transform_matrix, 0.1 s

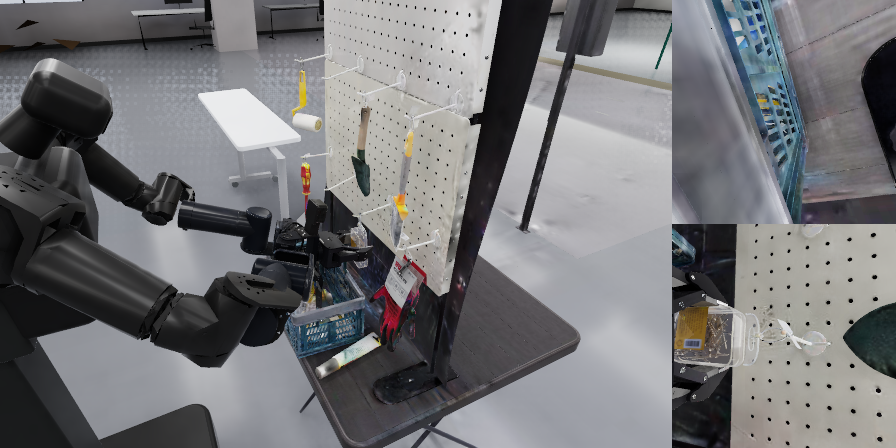R 619 -63 295, 98 9 -17, 9 -100 0, 63. L 549 111 41, 25 -19 -95, 91 -29 29, 39. Camera 204 -820 889, 35 77 -53, 91 -42 0
right matrix: 0.174 0.087 0.981 0.619 0.011 -0.996 0.087 -0.063 0.985 -0.004 -0.175 0.295; gripper: 0.063
left matrix: 0.333 0.910 0.247 0.549 0.938 -0.292 -0.187 0.111 -0.098 0.294 -0.951 0.041; gripper: 0.039

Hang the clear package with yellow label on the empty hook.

right matrix: 0.173 0.086 0.981 0.619 0.009 -0.996 0.085 -0.063 0.985 -0.006 -0.173 0.295; gripper: 0.022
left gripper: 0.040
